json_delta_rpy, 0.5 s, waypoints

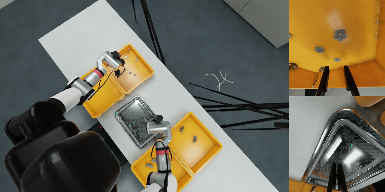R 317 -65 56, 0 0 -100, -86 -51 0, 3. L 424 474 40, 8 14 -99, -87 49 0, 31. Camera 301 -21 1019, 12 14 -98, 78 -63 0

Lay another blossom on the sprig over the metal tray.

{"right": {"position": {"x": -0.1, "y": -0.1, "z": 0.0}, "grip": 0.00}, "left": {"position": {"x": 1.7, "y": 1.5, "z": -21.8}, "rotation": {"roll": 0.0, "pitch": 0.0, "yaw": -0.1}, "grip": 0.64}}
